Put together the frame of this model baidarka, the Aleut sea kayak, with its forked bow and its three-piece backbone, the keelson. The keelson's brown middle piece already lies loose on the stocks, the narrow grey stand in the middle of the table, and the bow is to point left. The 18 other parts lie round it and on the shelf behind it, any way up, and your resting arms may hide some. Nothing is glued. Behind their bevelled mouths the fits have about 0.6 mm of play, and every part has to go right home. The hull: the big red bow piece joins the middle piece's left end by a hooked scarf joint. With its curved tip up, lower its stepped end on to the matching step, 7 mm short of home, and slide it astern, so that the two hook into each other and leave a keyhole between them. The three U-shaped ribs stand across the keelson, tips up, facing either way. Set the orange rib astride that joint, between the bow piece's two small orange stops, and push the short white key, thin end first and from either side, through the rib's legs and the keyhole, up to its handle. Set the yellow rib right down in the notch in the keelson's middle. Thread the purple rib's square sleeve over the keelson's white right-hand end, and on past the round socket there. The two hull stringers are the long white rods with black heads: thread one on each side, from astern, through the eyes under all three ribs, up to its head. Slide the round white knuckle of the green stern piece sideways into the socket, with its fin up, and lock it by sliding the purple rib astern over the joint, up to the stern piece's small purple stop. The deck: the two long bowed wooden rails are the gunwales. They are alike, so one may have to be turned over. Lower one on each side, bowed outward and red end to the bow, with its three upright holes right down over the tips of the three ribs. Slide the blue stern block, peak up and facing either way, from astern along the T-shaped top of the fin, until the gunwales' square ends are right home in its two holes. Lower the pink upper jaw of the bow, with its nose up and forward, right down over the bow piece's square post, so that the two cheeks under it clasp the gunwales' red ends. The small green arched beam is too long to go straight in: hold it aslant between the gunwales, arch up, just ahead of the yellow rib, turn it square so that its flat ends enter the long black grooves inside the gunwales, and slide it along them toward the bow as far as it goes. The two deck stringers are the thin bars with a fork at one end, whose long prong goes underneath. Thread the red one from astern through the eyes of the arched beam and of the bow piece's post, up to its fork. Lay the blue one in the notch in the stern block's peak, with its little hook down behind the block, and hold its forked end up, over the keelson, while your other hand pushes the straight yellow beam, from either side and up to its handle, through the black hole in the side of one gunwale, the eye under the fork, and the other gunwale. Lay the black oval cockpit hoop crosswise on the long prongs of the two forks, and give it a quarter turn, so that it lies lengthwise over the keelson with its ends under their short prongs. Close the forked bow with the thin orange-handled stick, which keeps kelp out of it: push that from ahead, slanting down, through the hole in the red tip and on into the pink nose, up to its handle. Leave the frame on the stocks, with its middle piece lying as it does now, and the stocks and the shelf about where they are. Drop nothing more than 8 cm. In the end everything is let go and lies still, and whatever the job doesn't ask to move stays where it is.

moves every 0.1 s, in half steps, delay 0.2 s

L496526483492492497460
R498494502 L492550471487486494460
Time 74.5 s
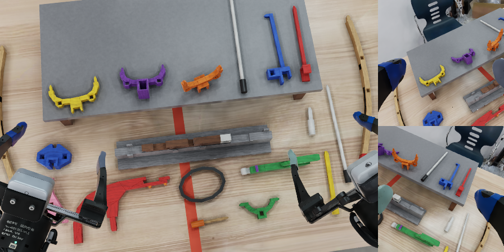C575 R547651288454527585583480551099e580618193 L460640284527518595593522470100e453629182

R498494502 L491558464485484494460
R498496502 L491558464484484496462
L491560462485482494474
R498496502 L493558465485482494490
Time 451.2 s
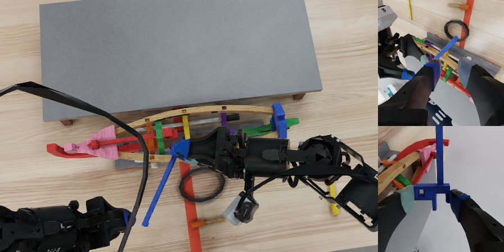C575 R495665284405531508468405495040e578626242 L480660259566574513428568486019e416601211

R477494479509466479490
R477494479509468479490
R475494479507468479490
R475494479505468478490
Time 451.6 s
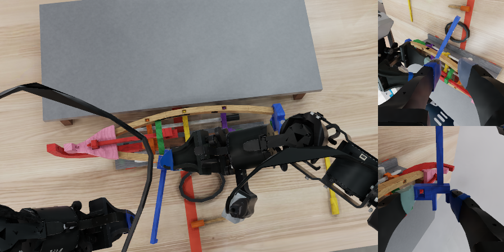C575 R491665280412545488457412482040e575624249 L480660258566574513427567488019e416601212

R474494481505468476490
R480498483505472478490
R484498486504476482490
R487500488504480484490e474480533
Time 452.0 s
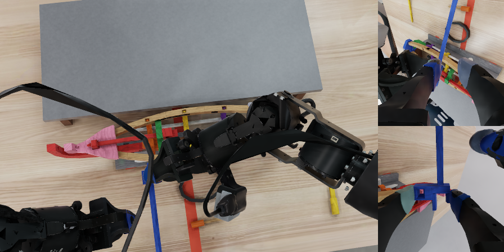C575 R485664275425559471449420469040e569622257 L480660258566574513427568488019e416601212

R493500495503490490490e485482524
R494500497503492490490
R493502493502488488490
R489498491502484488490
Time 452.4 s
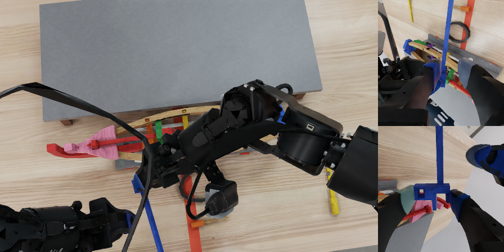C575 R483664272435566463446425461040e564619262 L480660258566574513427568488019e416601212

R489498492502486488490
R494500497503492492490
hold
hold
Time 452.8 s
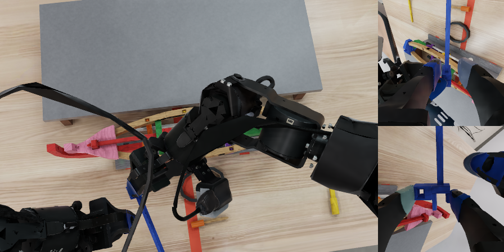C575 R481664270443571458445429456040e559618265 L480660258566574513427568488019e416601212

hold
hold
L510510501
L516518502
L518520500
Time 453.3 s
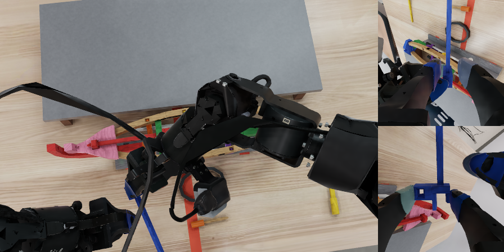C575 R481664270444572458445430455040e559618266 L481660258566574513427567488019e417601212

L510518501
L510514501
L510514501
L510514501
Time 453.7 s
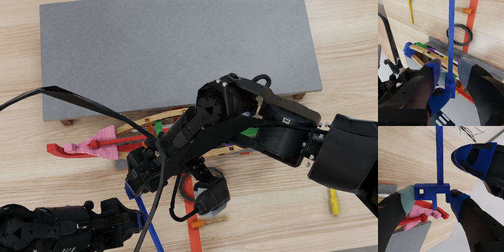C575 R481664270444572458444430455040e559617266 L484663259567574512427568489019e418605213

L508516499
L508516499
L504512499
L502506498500498500480
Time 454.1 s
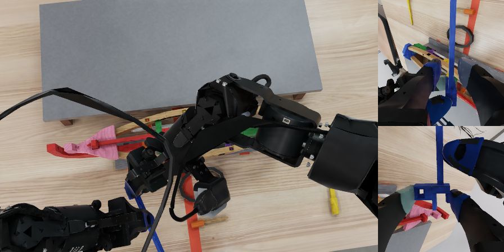C575 R481664270444572458444430455040e559617266 L486665259567574513427568489019e419607214

L500504500500498500480
L500504498498500500492
L500502498498500500495
L500502498500500500495
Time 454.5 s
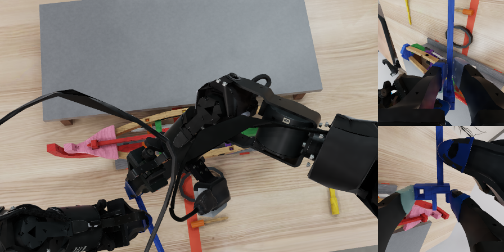C575 R481664270444572458444430454040e559617266 L486666259566574513427567488005e419608214

L500500498500500500495
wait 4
R500500500500500500514
R500500500500500500514
R500500500500500500511
hold
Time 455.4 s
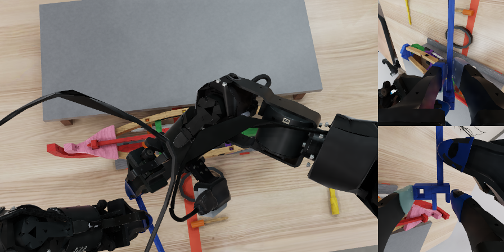C575 R481664270444572458444431454047e559617266 L486666259566574513427567488005e419608214

hold
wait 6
R517478512
R533456525
R527464526
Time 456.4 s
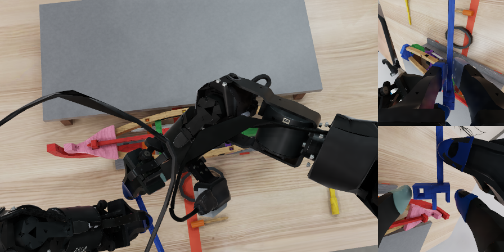C575 R481664270445572458444431455053e559617266 L486666259566574513427567488005e419608214

R520478517490512501500
R523486507478524501500
R533496510474530501500
R533506506472530500500
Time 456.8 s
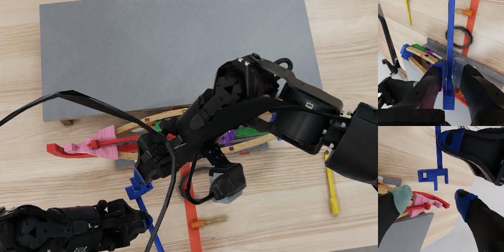C575 R486658275442570458442429461053e563615266 L486666259566574513427567488005e419608214

R532512502472530500500
R532514504472532500500
R534516504472532500500
R534516504474532501500
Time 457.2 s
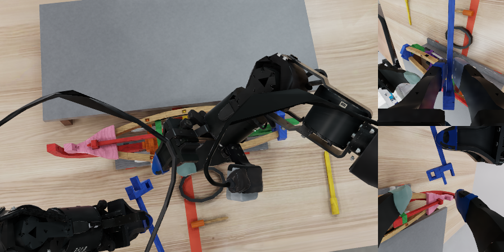C575 R492658276433561458438423487053e570616262 L486666259566574513427567488005e419608214

R534518504474532499500
R532518502472532498500e529498478
R532516502472532500500e529496478
R536522503474530499500
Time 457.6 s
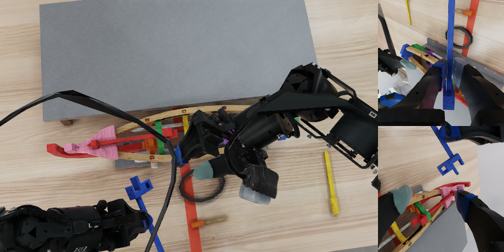C575 R498660277424553463439422515053e575618257 L486666259566574513427567488005e419608214

R536522501472530498500 L480478497
R534518504472532498500 L461456493
R524512503484520498500 L466464498
R522514501484520500500 L500474498494486501495
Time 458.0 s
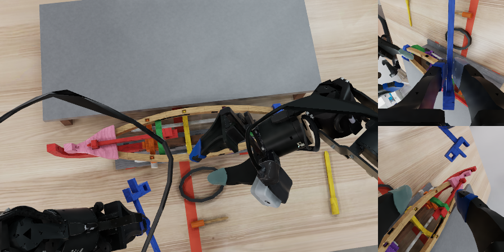C575 R505663278416546471445427541053e580617252 L484664258566574512427567487005e418606213

R526512503478526501500 L525474493484474500495
R536520503472530498500 L542482500482470502495
R536520505472532498500 L553494509481470504495
R534518502472532500500 L562496520480470501495
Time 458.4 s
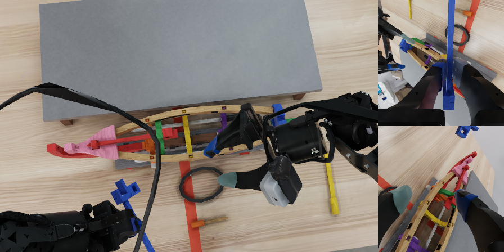C575 R509664279412542478454434559053e583618248 L484659257563576515429565473005e417602213

R536518501472532500500 L557496530480468501495
R530518500478524499500 L540498531490474501495
R524516501482518498500 L522502529498480502495
R518512502484516498500 L519502525498478498495
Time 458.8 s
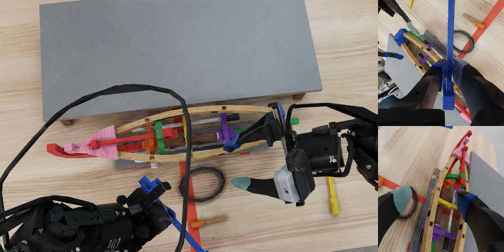C575 R516667280408538490469446578053e586618243 L495658261560578517438559448005e420610221

R520512501486516498500 L521500521497478496495
R520512499486516498500 L522502519490482501495
R520512499486516500500 L522504519485486506495
R518510500486516500500 L521500527487490510495
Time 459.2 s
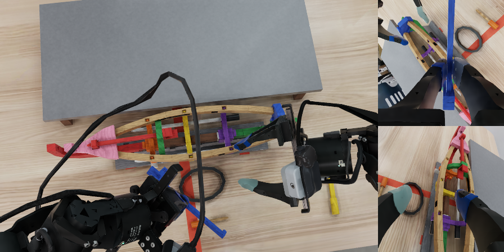C575 R519669280408538496478455586053e588617241 L500658265558578524447558438005e423613227

R518512500484516498500 L521500527487490510495
R526514501480522499500e511488491 L527500538487480506495
R532516500476528501500e513486490 L536502545485468504495
R537522497472528496500 L542502550481468504495
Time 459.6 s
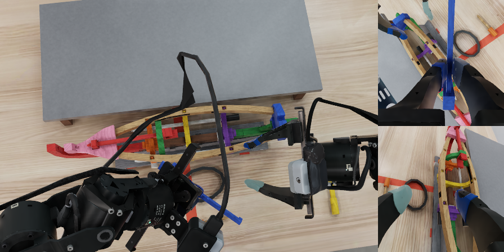C575 R522670281407537504489463592053e589617238 L505658269552584519451547427005e429613239

R537522497470528498500 L542502550475474503495
R534520498472528498500 L539506556477470503495
R534518500474530499500 L537508559481466506495
R534518498472530500500 L533512557481466506495
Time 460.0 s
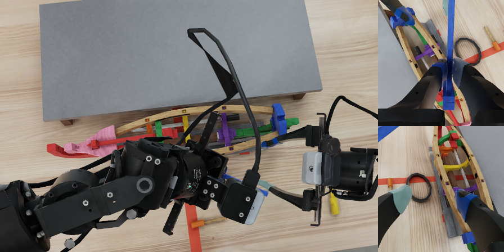C575 R529673282409538516509481598053e592614236 L513660277546588514466533412005e440616248

R533516496472530500500 L529514556481466504495
R521512497484516500500 L525520558479464505495
R507506493494504499500e505490507 L523522557479464505495
R501502496e503490510 L511514538488478502495
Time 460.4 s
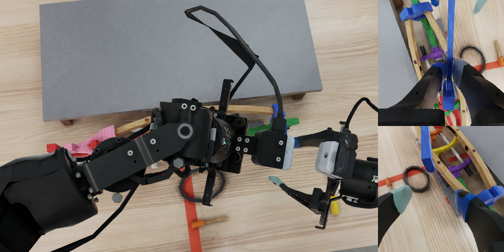C575 R535675282413542527529498596053e593613233 L520662287541591511486519403005e452617255

L506514533490480503495
L508516531488478502495
L512514534488480502495
L505510523492486503495
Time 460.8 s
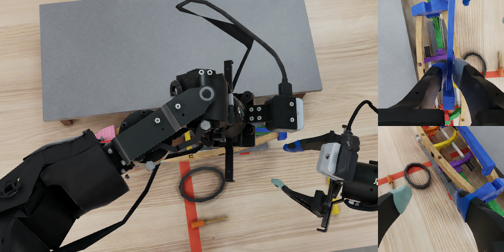C575 R536676281414543527530500595053e594612233 L523666294537593509502508400005e460617258

L502512514496492501495
L503514508496494499495
L501516506
Re501492510 L501516504498496502495
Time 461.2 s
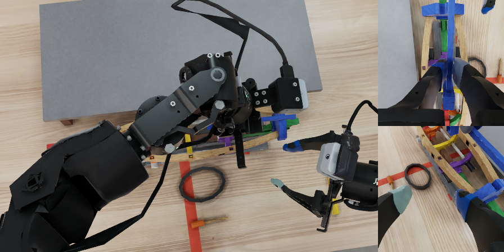C575 R536676281414543527530500595053e594612234 L524668298535593507511503401005e466616260

Re502492512 L501516504
L502518502496496501495
L500520502496496501495
L502514500
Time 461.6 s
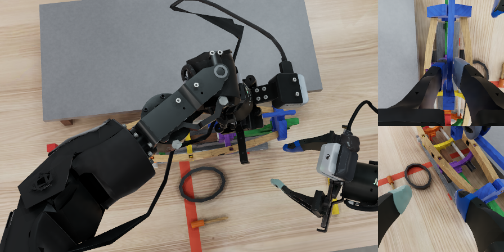C575 R536676281414543527530500595053e594611235 L525671300535593507514503401005e468616260

L501508496
L501504496
L501502496
L501502496
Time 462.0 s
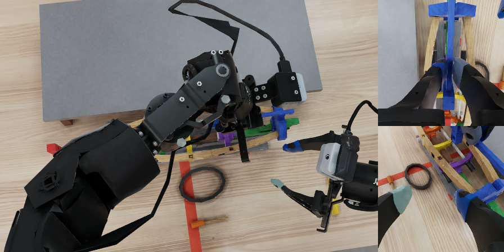C575 R536676281414543527530500595054e594611235 L525672300535594507516502401005e470616260

L500502498
L500502498
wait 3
L500506498
L503512496498500500495
L503516494
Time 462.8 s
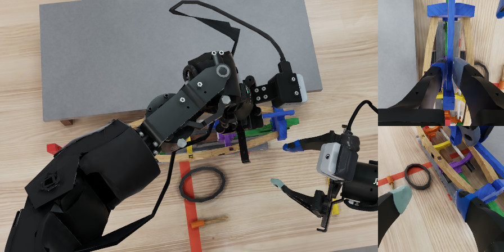C575 R536676281414543527530500595054e594611235 L525673300535594507515501401005e470616260

L502510498
hold
hold
hold
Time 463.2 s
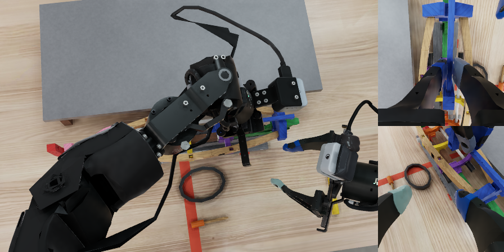C575 R536676281414543527530500595054e594611235 L526675299534594506515500401005e471617259

hold
L498504502
L498508502
L498512502
L498514500
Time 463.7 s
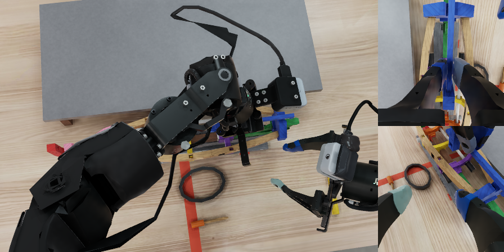C575 R536676281414543527530500595054e594611235 L525675299535594506515501401005e471617259

L496516499499500496495
L494518499499500492495
L494514499499498494495
L492512501501498490495
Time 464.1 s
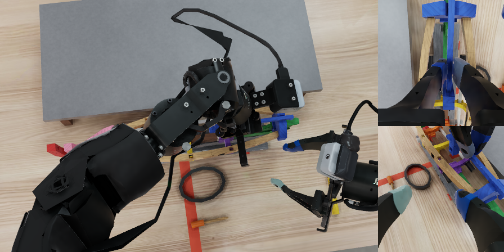C575 R536676282414543527530500595054e594611235 L526677299537593506514500401005e471617259

L498510502503500480495
L496514499503500478495
L496514499503498480495
L498508498500500488495
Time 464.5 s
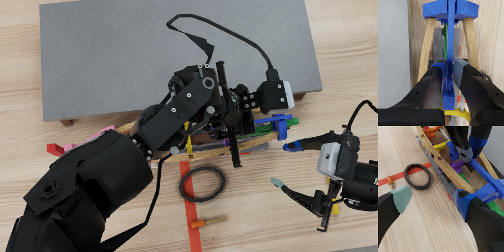C575 R536676282414543527530500595054e594611235 L526680300547588507515500401005e468619257

L496504497
Le501508494
hold
hold
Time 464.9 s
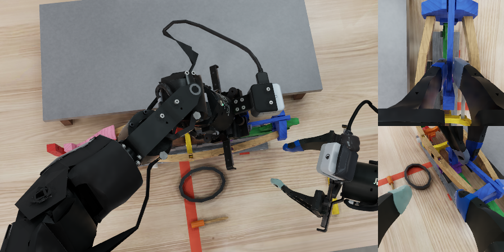C575 R536676282414543527530500595054e594611235 L525681299553585507515500401005e466621256

hold
hold
hold
hold
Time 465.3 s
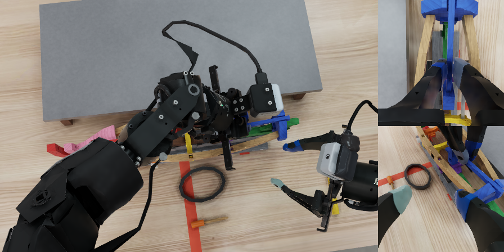C575 R536676282414543527530500595054e594611235 L525681299553584507515499401005e466621256

L500500502502498500518
L500500502500498500518
L500500500500500500514
hold
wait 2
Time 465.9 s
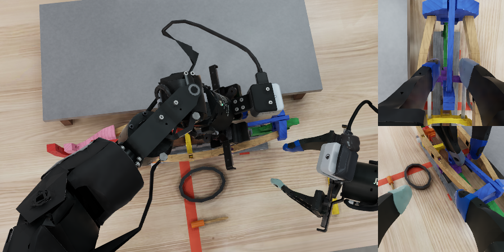C575 R536676282414543527530500595054e594611235 L525681299553584508515500401022e466622255

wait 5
R515510494496514497474 L488472502
R528518486495528495474 L475446503
R523522477493520495485 L483450506
R519520474491518495500 L477460491508492487500
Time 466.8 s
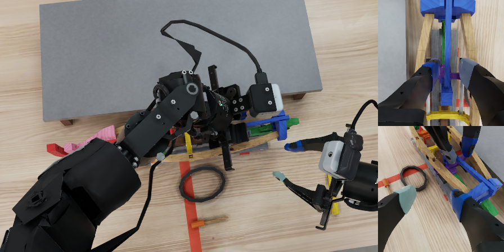C575 R538676283416542534537499593036e595610234 L523679299552585507515498401022e464622255

R522518483493526495500 L464466467509486479500
R523520479493524495500 L457474460507486481500
R521520477492522497500 L466482453507488479500
R525520479493526495500 L469482447509486475500
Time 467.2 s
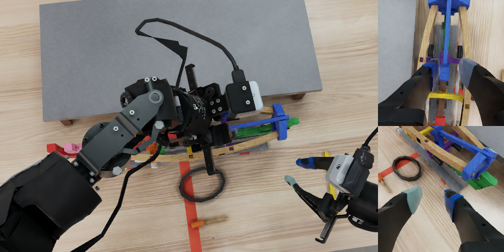C575 R542680279424547545552502585028e597608230 L516672296557581514522502402022e451623250

R525520477493524495500 L459494444507486479500e428498432
R523518477493524495500 L461492444507486479500e435490429
R525518479493526495500 L461488442507486477500
R521518479492522497500 L461492442505486478500
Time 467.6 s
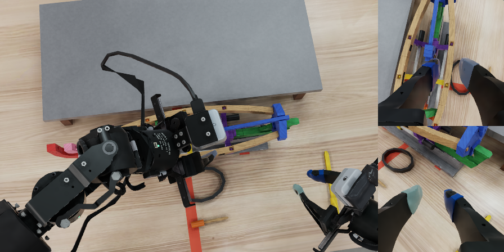C575 R547683276434551556566503575028e597607228 L509669287567570525532504405022e437624236

R523520479492524497500 L459492446507486481500
R525518481492526497500 L457490444507484479500
R519516478492524497500 L459492446507486481500
R517516480492524497500 L459494446507486481500
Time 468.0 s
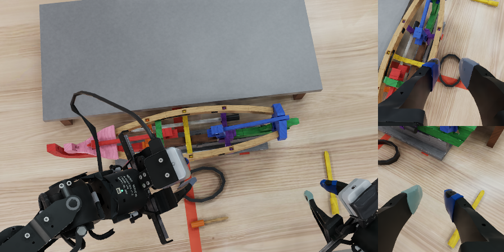C575 R553686273447555564579503562028e598606225 L501667276574557536542503409022e427620222

R521518481492526497500 L457490446507484477500
R519518480494526499500 L457496446505484480500
R523520477494530497500 L476500469501492490500
R530524474492534497500 L494502487
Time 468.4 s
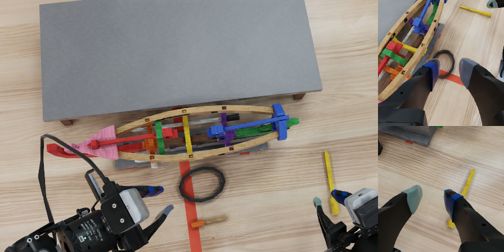C575 R558689270461560570588503547028e598607223 L492665266577543547552501414022e421613211

R517516480492522499500
R514514482494520497500
R520514484494524497500
R517516480494522499500
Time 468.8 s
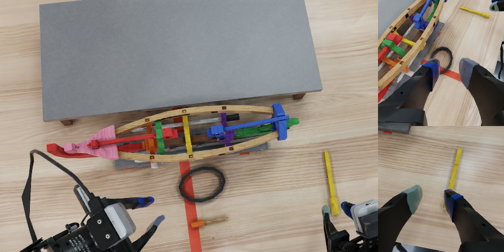C575 R563692266476563574596502529028e597609220 L490665263577541549554500416022e420610209

R510510487496514499500e493508477
R507512493498510498500e491510477
R509516493496510497500
R507518493496508499500
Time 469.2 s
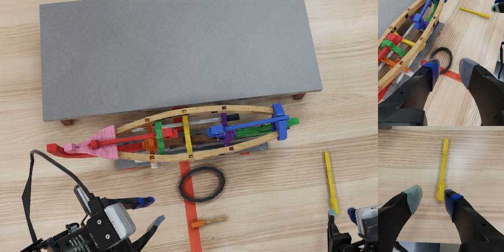C575 R565694265486565575599501517028e596610217 L490665263577541549554500416022e420610209

R509518495496508499500
R508518497496510499500
R508516497496508497500
R506510499
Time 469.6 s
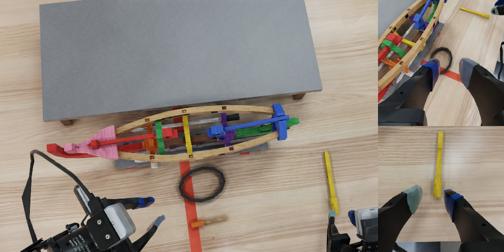C575 R567697264491566575599501512028e594612215 L490665263577541549554500416022e420610209

R504504501
hold
hold
R499514506
